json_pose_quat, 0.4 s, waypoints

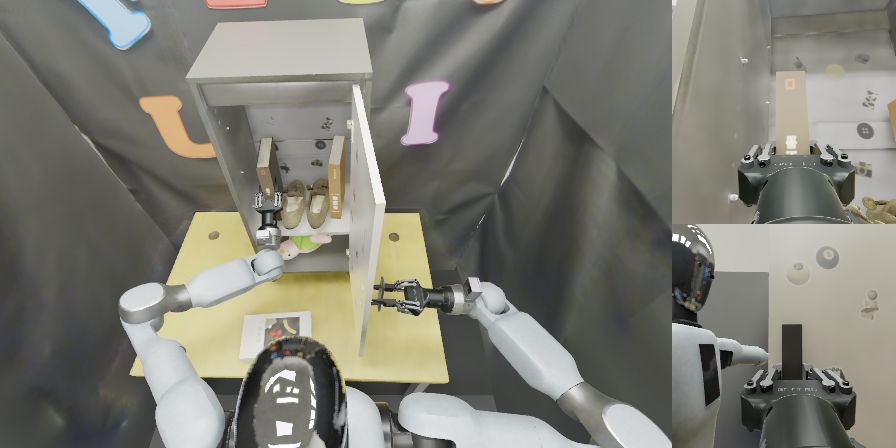R 290 -144 525, 0 99 17, 100 0 0, 30. L 740 192 498, 93 6 37, 6 -100 0, 41. Camera -71 -62 1250, 63 2 -78, 0 -100 -2
{"right": {"position": [0.290, -0.144, 0.525], "rotation": [0.541, -0.455, -0.456, -0.541], "gripper": 0.030}, "left": {"position": [0.740, 0.192, 0.498], "rotation": [0.023, -0.562, -0.017, -0.826], "gripper": 0.041}}

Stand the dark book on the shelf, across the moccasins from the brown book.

{"right": {"gripper": 0.000}, "left": {"position": [0.740, 0.193, 0.497], "rotation": [0.026, -0.565, -0.021, -0.824], "gripper": 0.057}}
